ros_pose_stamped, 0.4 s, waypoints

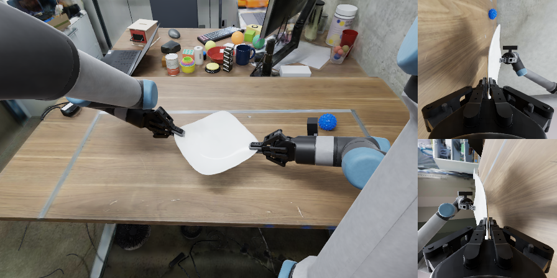R 467 -97 118, 32 90 -29, -7 -29 -96, 6. L 527 134 119, -32 -90 -28, -10 -26 96, 6. Camera 18 19 626, 69 3 -72, 2 -100 -2
right_pose: {position: {x: 0.4671, y: -0.0973, z: 0.1184}, orientation: {x: -0.794, y: 0.124, z: -0.109, w: 0.585}}
right_gripper: {position: 0.0060}
left_pose: {position: {x: 0.5269, y: 0.1341, z: 0.1187}, orientation: {x: 0.787, y: -0.137, z: -0.101, w: 0.592}}
left_gripper: {position: 0.0063}

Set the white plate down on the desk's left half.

right_pose: {position: {x: 0.4671, y: -0.0973, z: 0.1183}, orientation: {x: -0.794, y: 0.124, z: -0.109, w: 0.585}}
right_gripper: {position: 0.0460}
left_pose: {position: {x: 0.5263, y: 0.1342, z: 0.1190}, orientation: {x: 0.788, y: -0.137, z: -0.101, w: 0.592}}
left_gripper: {position: 0.0000}
